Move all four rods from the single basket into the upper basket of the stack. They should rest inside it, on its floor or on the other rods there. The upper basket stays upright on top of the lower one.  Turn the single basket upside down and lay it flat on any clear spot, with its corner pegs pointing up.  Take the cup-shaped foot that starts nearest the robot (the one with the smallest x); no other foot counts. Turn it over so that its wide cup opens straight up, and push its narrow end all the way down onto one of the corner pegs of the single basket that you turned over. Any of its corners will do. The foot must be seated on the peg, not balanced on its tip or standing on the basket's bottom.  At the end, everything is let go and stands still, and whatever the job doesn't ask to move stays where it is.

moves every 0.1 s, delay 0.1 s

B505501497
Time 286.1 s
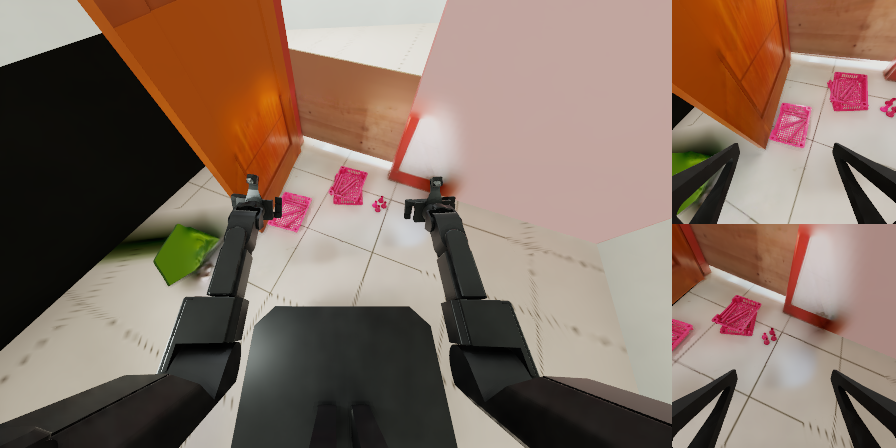C560 R574630351509555583599486498099e579606234 L437629353491554584599514501099e431605236

R502499501 B510502490
R502499501 B515503485
B519504482
B520505480
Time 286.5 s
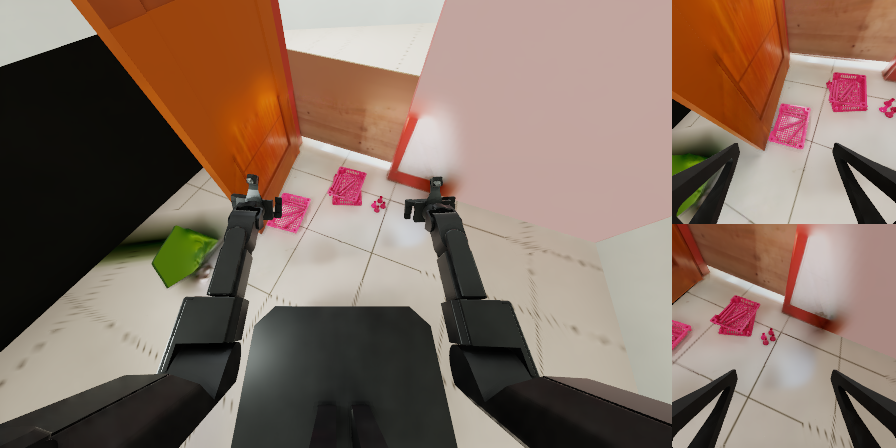C560 R576630352510555583599486497099e579606234 L439629355492554584599514500099e431605237

B520505480
B520505480
B520505481
B520505481
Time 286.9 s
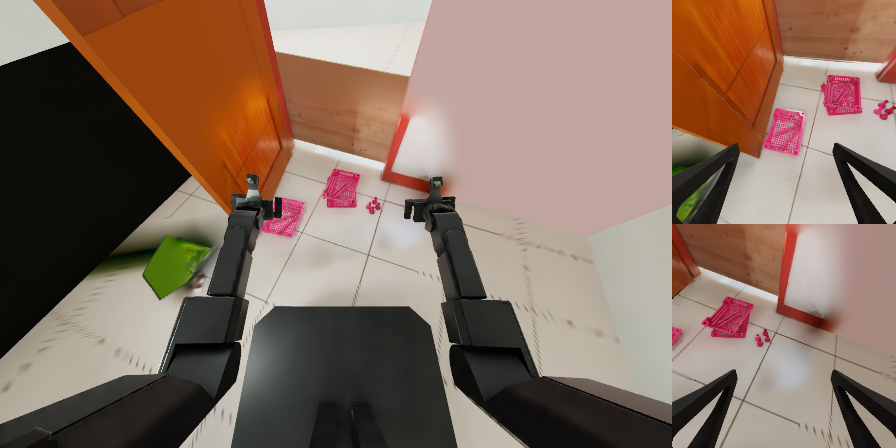C560 R578631351510555583599486497099e582607233 L441630354492554584599514500099e434606236

B521505481
B521505481
B521505480
B521505480
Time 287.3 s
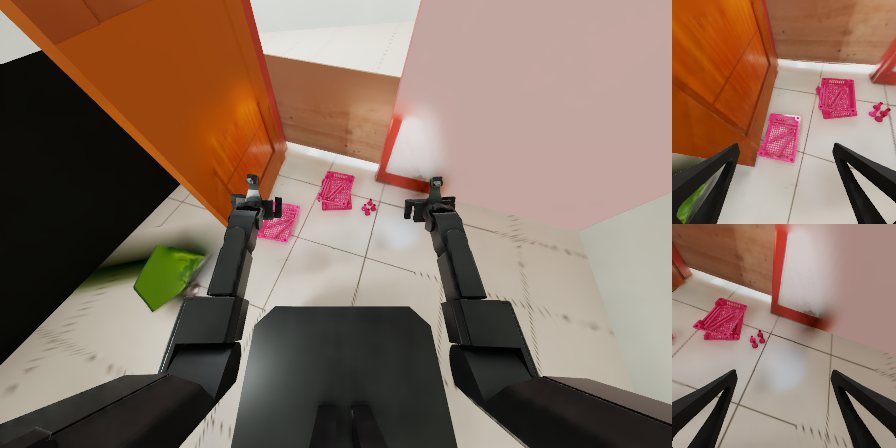C560 R576631351509555583599486498099e580607234 L439630353492554584599514501099e432606236

B520506480
B520506480
B520506481
B520505481
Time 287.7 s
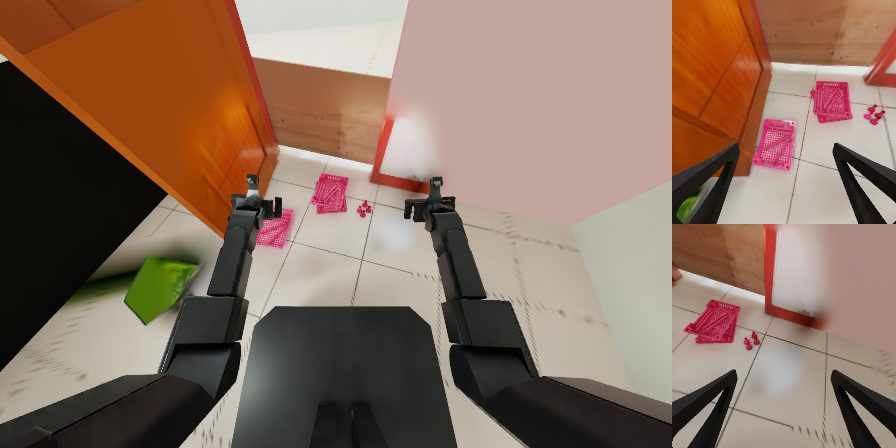C560 R578633350510555583599486497099e582608233 L441632353492554584599514500099e434608235

B520505481
B520505481
B520505480
B521505480
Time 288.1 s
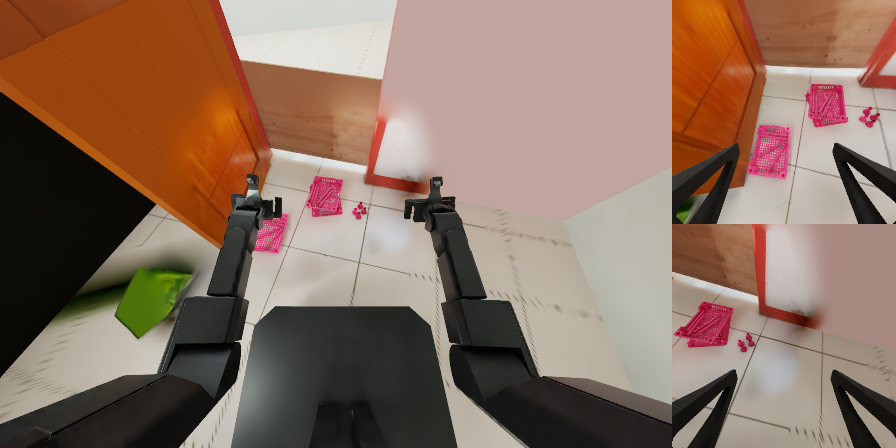C559 R575627352510555583599486497099e578603234 L438626355492554584599514500099e430602238

B521505480
B521505481
B520506481
B520506481
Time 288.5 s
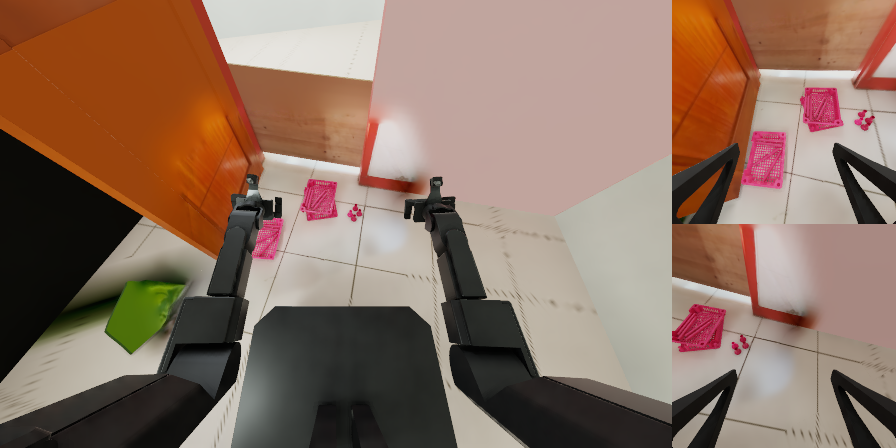C560 R574633350510555583599486497099e577608233 L437632354492554584599514500099e429608236

B520506481
B520506481
B520505480
B520505480
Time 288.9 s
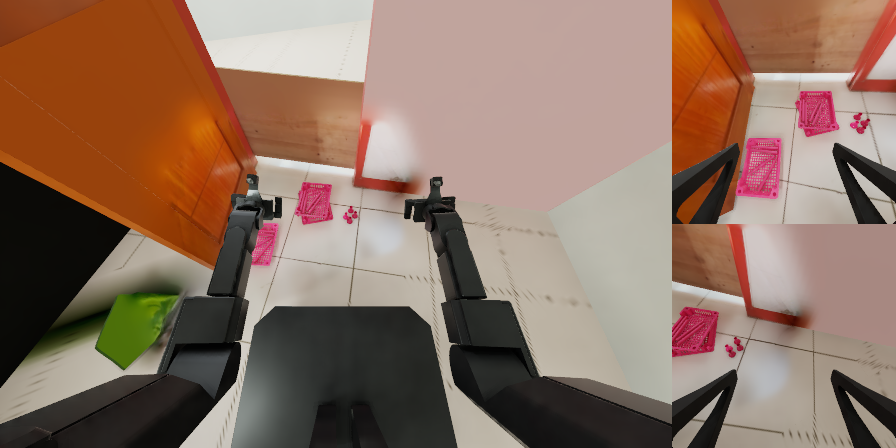C560 R576631348510555583599486497099e579607231 L439630351492554584599514500099e431606234

B520505480
B520505480
B521505481
B521505481
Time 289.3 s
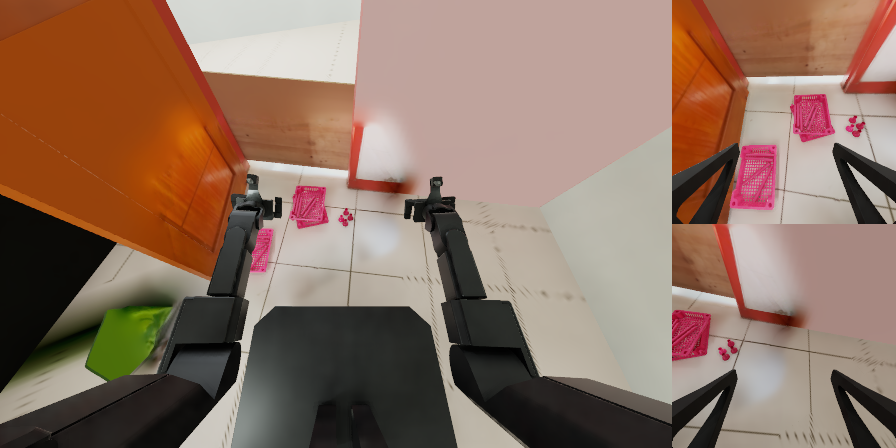C560 R577633351508555583599486499099e582608234 L439632351490554584599514502099e435608233

B521505481
B521504481
B521504480
B520504480
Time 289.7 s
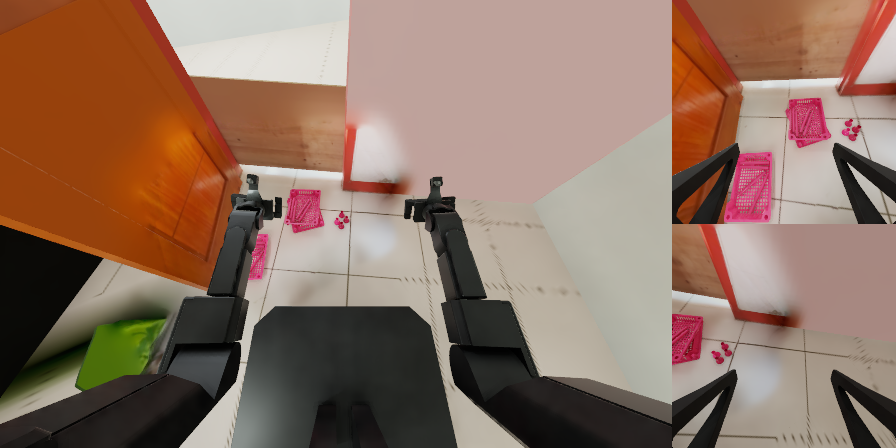C560 R574630350510555583599486497099e578605233 L437629353492554584599514500099e430605236

B520504480
B520504481
B521504481
B521504481
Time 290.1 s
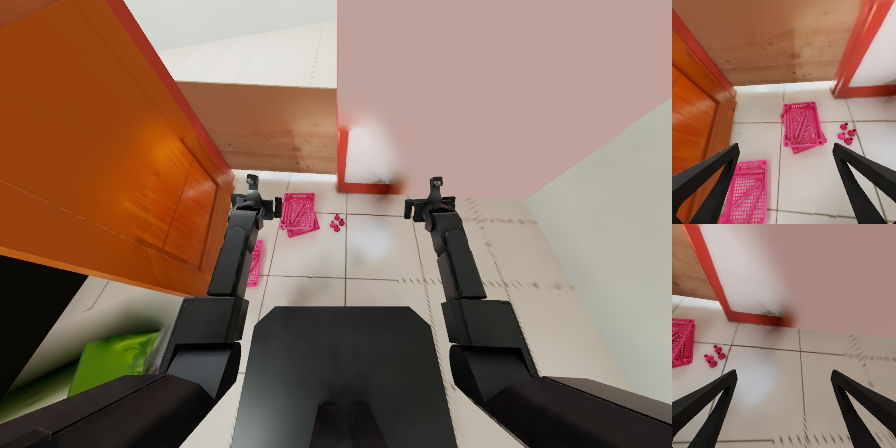C560 R576628347510555583599486497099e579604230 L439627350492554584599514500099e431603232

B521504481
B521504480
B521504480
B521504480
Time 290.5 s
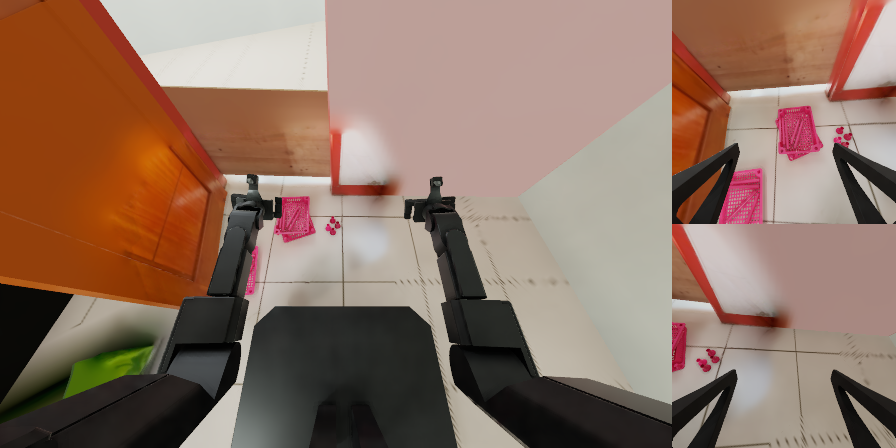C559 R580630351510555583599486498099e584605234 L443629354492554584599514500099e436605236

B521504480
B521504481
B520504481
B520504481
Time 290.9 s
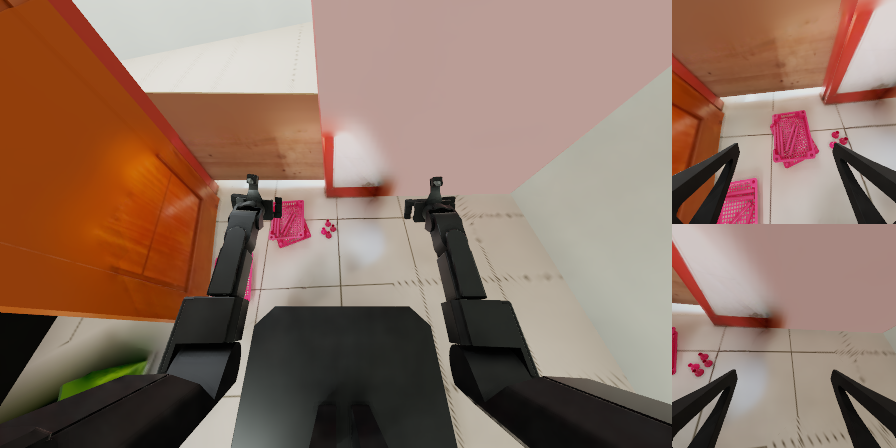C560 R575631347511555583599486496099e577607230 L438630352493554584599514499099e429606235

B520504481
B520504481
B521504481
B521504481
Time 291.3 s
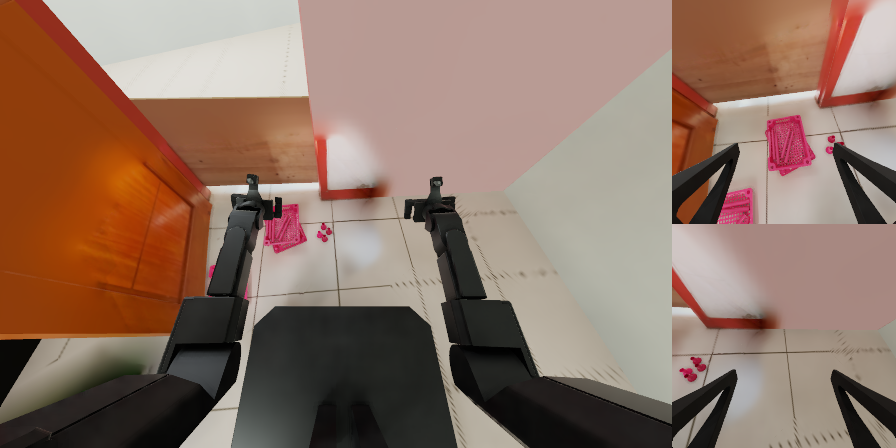C560 R576630349510555583599486497099e579606232 L439629353492554584599514500099e431605235

B521504481
B521504480
B521504480
B521504480
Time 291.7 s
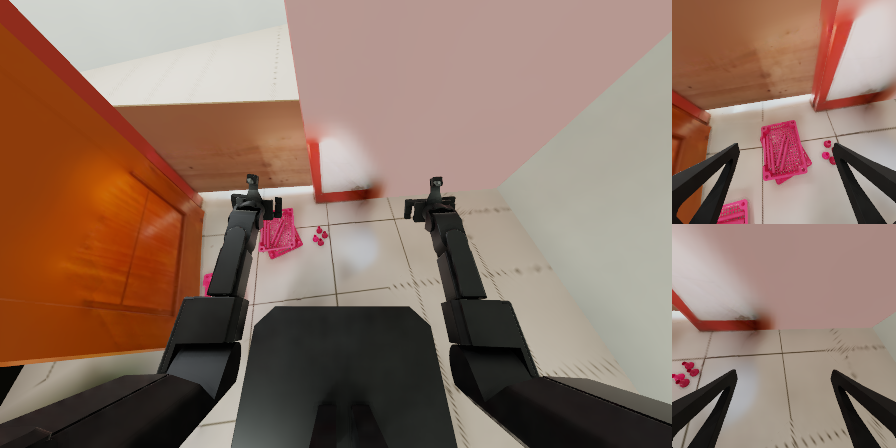C560 R576631348511555583599486496099e579607231 L439630352493554584599514499099e431606235

B521504480
B521504481
B520505481
B520505481
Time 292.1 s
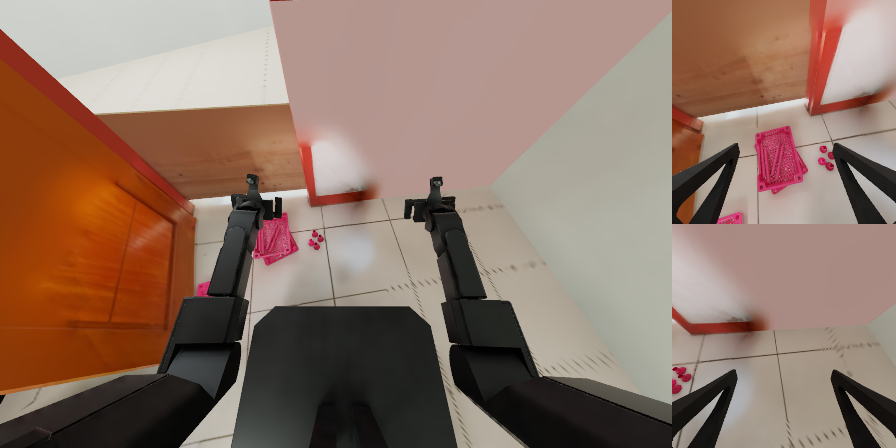C560 R577631349510555583599486497099e580607232 L439630352492554584599514500099e432606234

B520505481
B521504480
B521504480
B521504480
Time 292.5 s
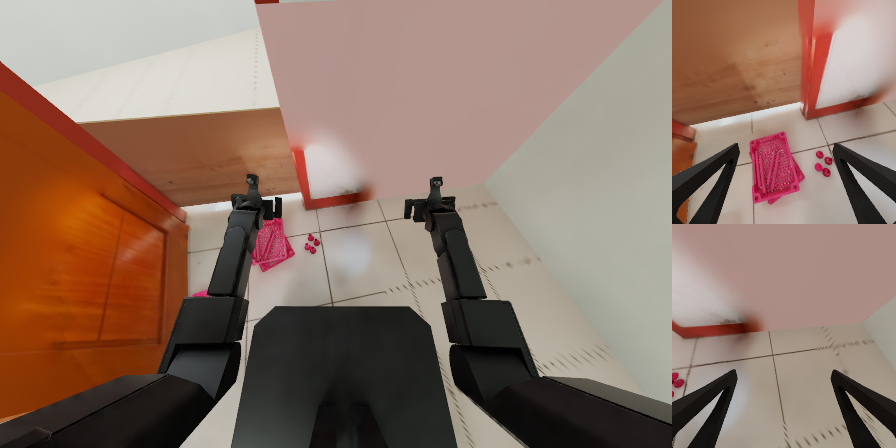C560 R579632352510555583599486497099e582607234 L442631355492554584599514500099e434607238

B521504480
B521504481
B521504481
B521504481
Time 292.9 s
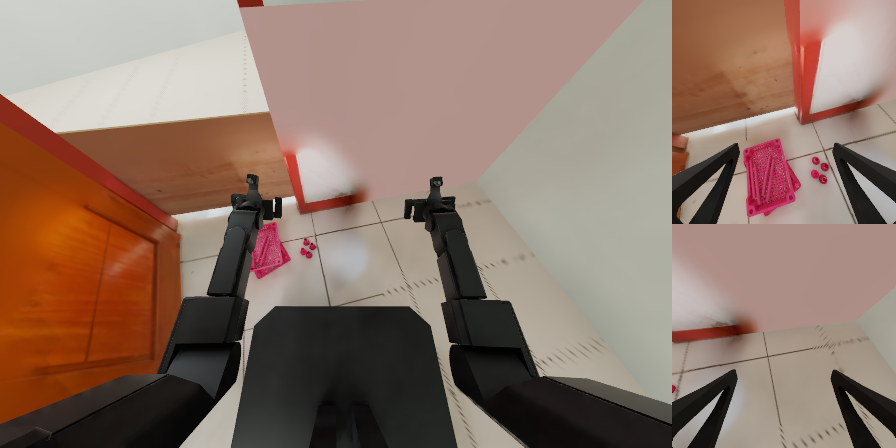C560 R576631349511555583599486496099e578606231 L438630353493554584599514499099e430606235

B521505481
B520505480
B520505480
B520504480
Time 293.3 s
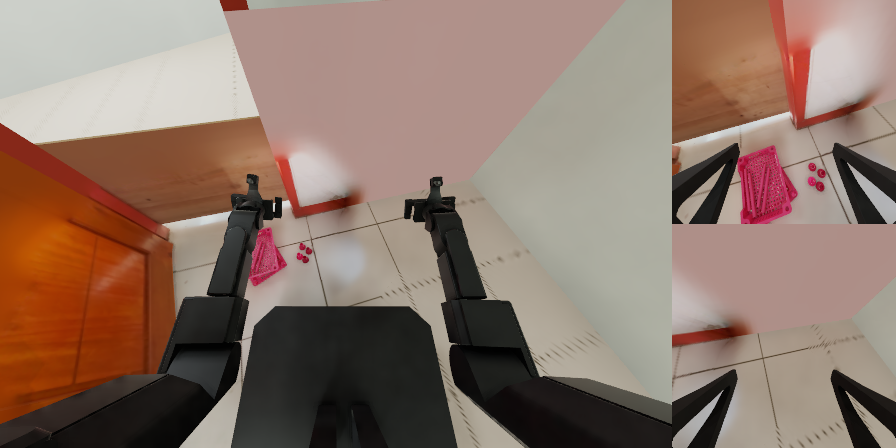C560 R573630352509555583599486498099e577606235 L436629354491554584599514501099e429605236

B521504480
B521504481
B516503486
B511503492
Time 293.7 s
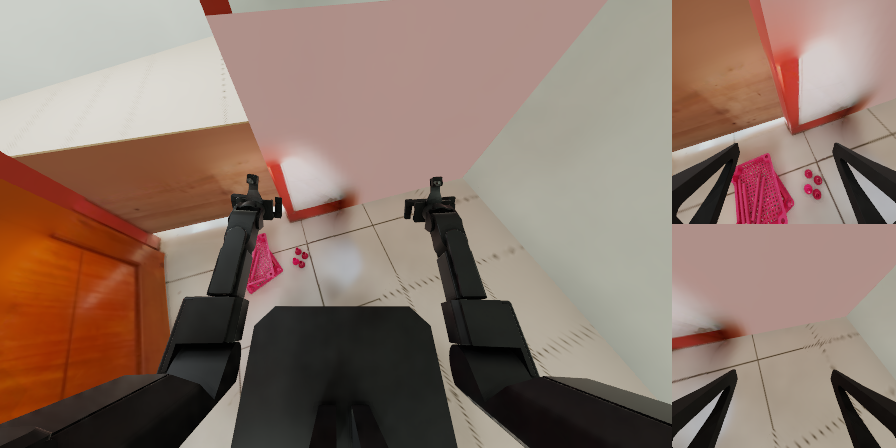C559 R573628352510555583599486498099e577604235 L436627355492554584599514500099e429603236

B506502496
hold
hold
hold
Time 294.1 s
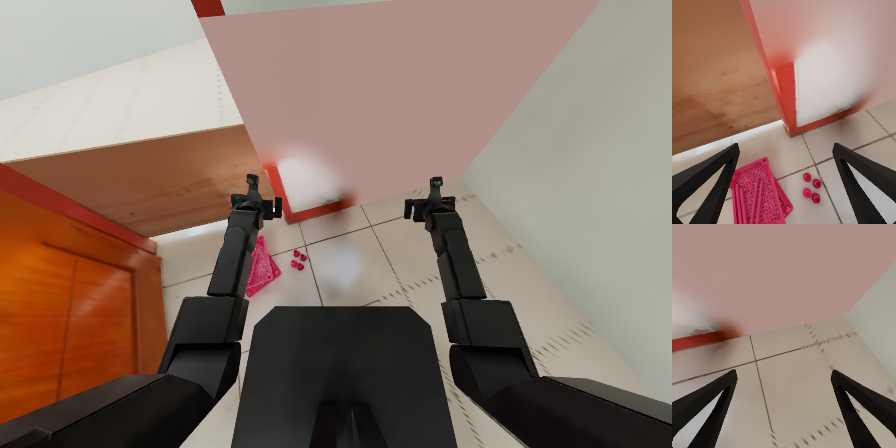C560 R573631350508555583599486499099e579607233 L436630350490554584599514502099e431606233

hold
L493512495492501500500
L485524490484502499500
L476529490481501500500
L469528492481500501500
L473528492481501500500
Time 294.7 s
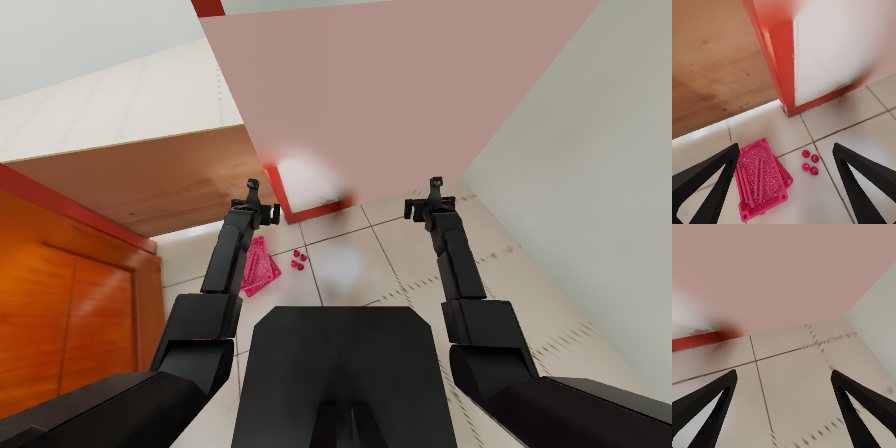C560 R572633352509555583599486499099e576608234 L430642348495573568599512495099e424606237

L474529490480501500500
L473531489480501500500
L472530490480501500500
L473531489480501500500
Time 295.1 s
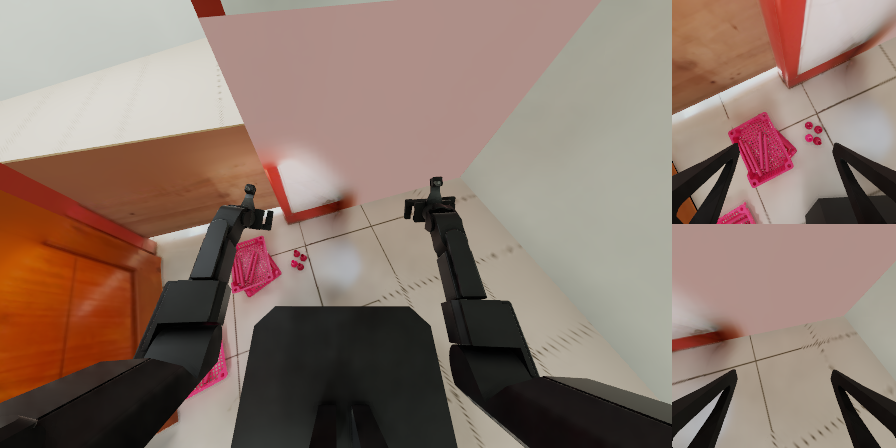C560 R572633352509555583599486499099e576608234 L423654343498589545599509488099e418602244

L473531489480500500500
L474532487479501500500
L475532487479501500500
L473532486478501500500
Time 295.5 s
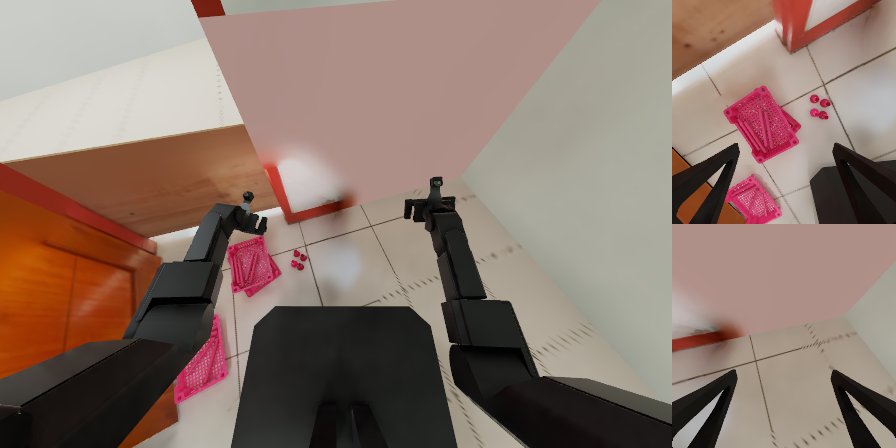C560 R572633352509555583599486499099e576608234 L415665339499598520599504484099e414597254

L473532485478500500500
L473532483478500500500
L475531483479500500500
L479521483484499501496
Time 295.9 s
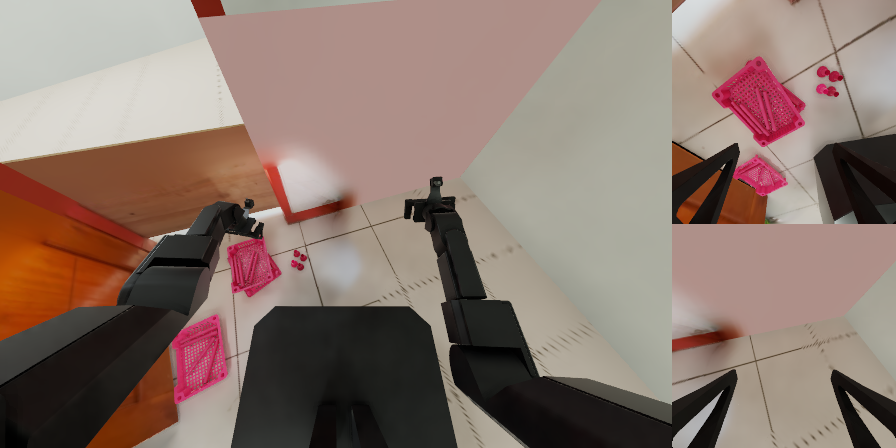C560 R572633352509555583599486499099e576608234 L408676337500600497598499480099e413588270

L479506478481499501495
L487502481485499500500
L492507493495499500500e501488522
L493514495e501495516
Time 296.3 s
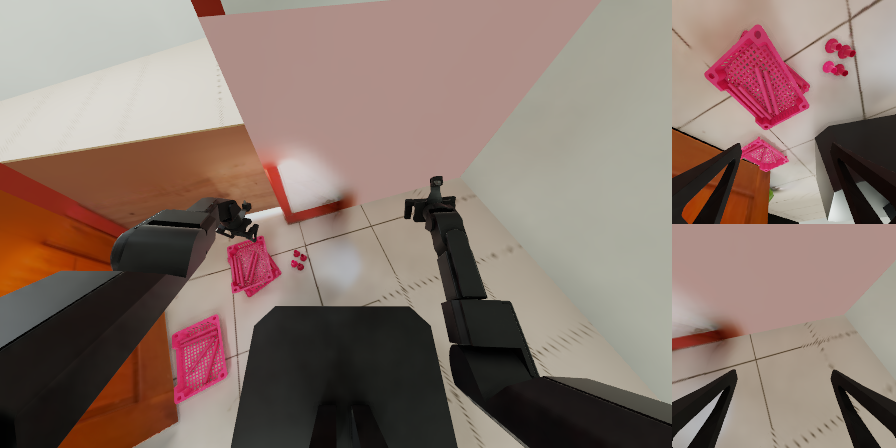C560 R571632351509555583599486499099e576609234 L404676334501599483598496480095e413579282

R500502500 L495513491496500501500
L500513496
L500513497
R501499501 L499512497
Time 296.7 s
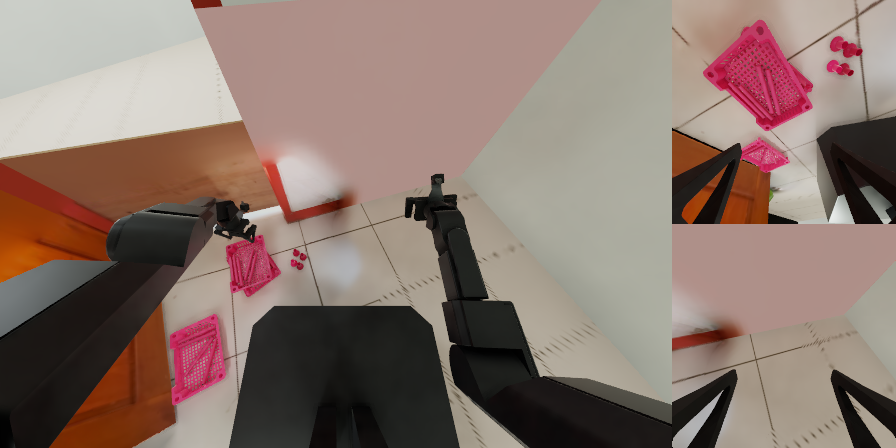C560 R577629350510556582599486498099e581608233 L408675333500598481598496481095e418574285

R502498502 L493503491492501501500
R502499501 L492500492492501501500
R503498502 L493501500497500500500
R504499502 L494503504
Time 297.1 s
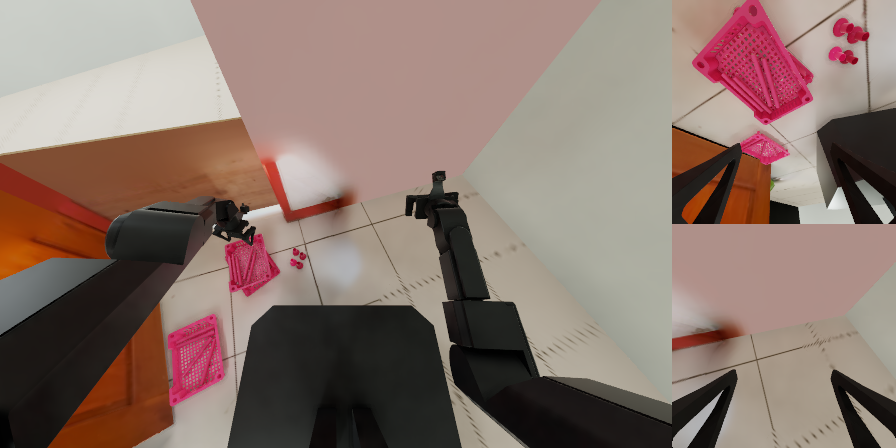C559 R579626349509556583599486499099e584607232 L411672329500597474598494479095e421573285

R504498502 L493507500
R503497502 L493509498
R503496503 L493509498
R503496503 L493509498e496513496
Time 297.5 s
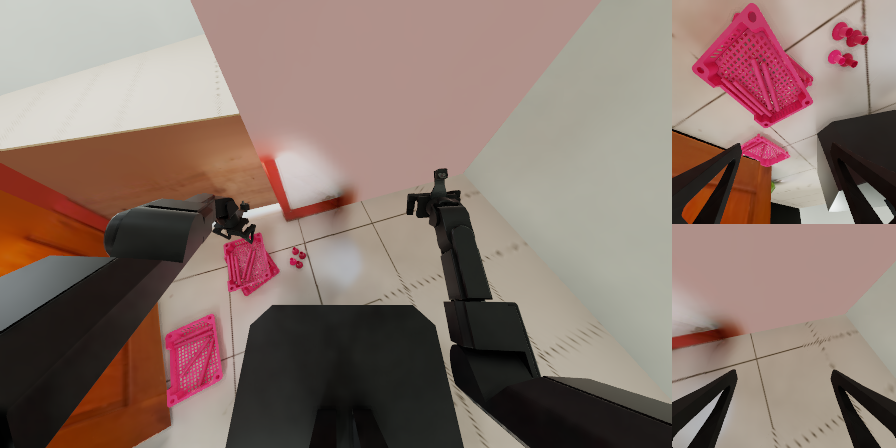C560 R574623347509556583599486498099e579608230 L406672328500597474598494479095e415573284

R503497503 L494509499e496514496
L489501494494500501500
L493500495494501500500
L494502503
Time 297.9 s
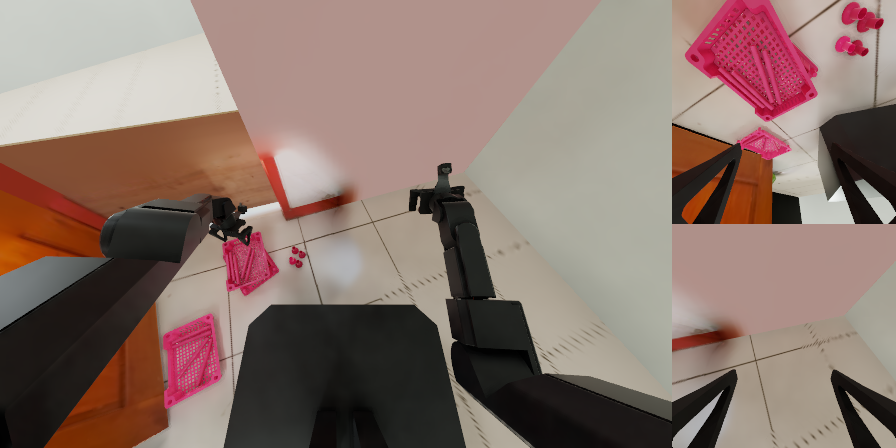C560 R575618350509555583599486498099e580606234 L403668327499594467598494479095e415571286

L496503505500499500500
L499506502
L499508501
L500510501
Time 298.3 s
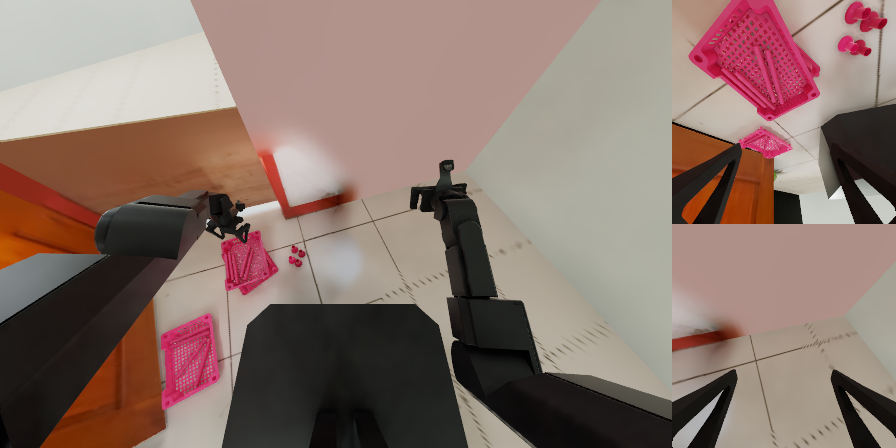C560 R576617348510555583599486497099e581608233 L403668328498594467597494478095e415571286

L500510500
L499510501
L499510501e498515497
L492501494494500500500e495510499
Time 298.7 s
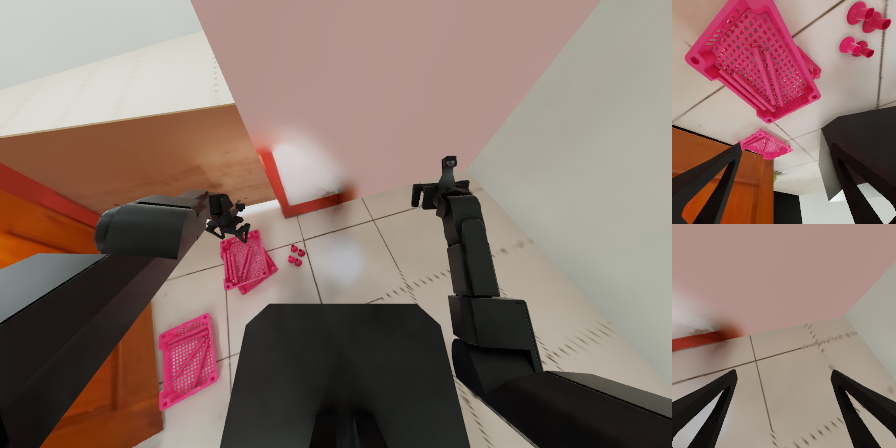C561 R573612350509555583599486498099e579605235 L401666327499594465598493480095e412569286

L492500495494501500500
Re503512508 L493502502
R500503499e503512508 L499503507500500499500
R499503499e502512507 L501506505
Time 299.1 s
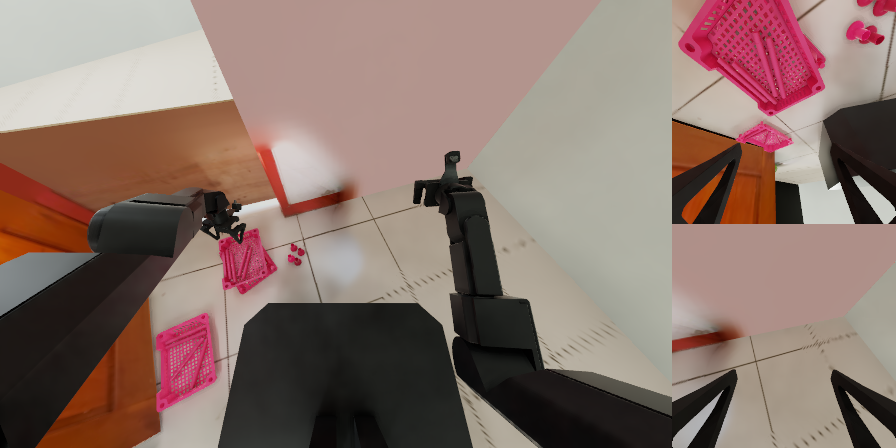C560 R575610349509555583599486498099e581606235 L399663326499592460597492479095e412569286

R498501500e500513507 L501510502e499515498
R498502501e499513507 L501513498e499522493
R498504500 L502518499
R498504499 L499515500
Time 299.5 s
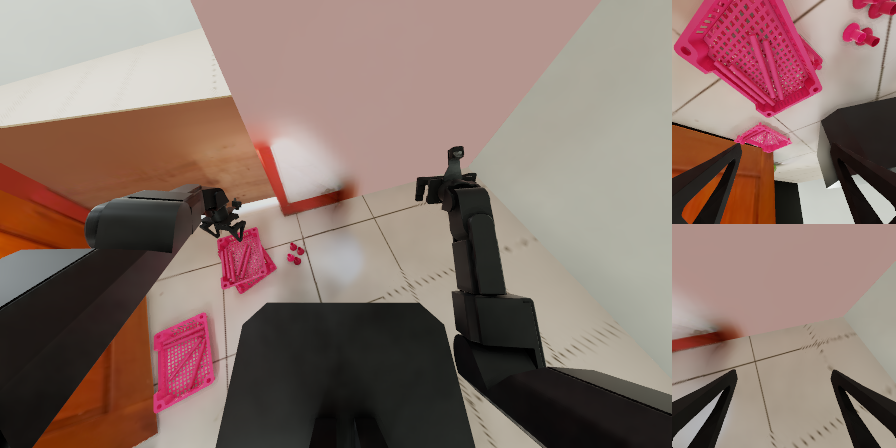C560 R573608352509555583599486498099e580607239 L399663327500591458598491480095e411569288

R499502500 L499512503
L491509500500500500500
R500502500 L491509499
R500503500 L492511500
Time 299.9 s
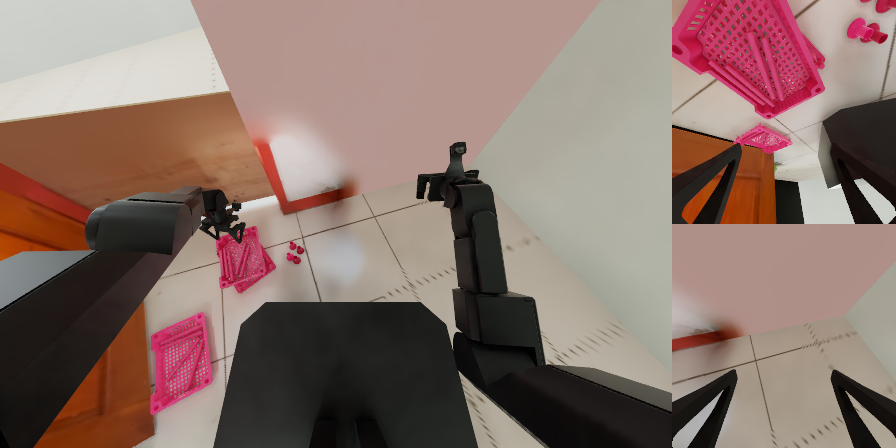C560 R575603351509555583599486498099e582605238 L399661326500591458597491479095e412568287

R500504499 L498512503
R500504499 L502514504
R500503500 L495510500e496514497
R501504501 L495510500e496515496
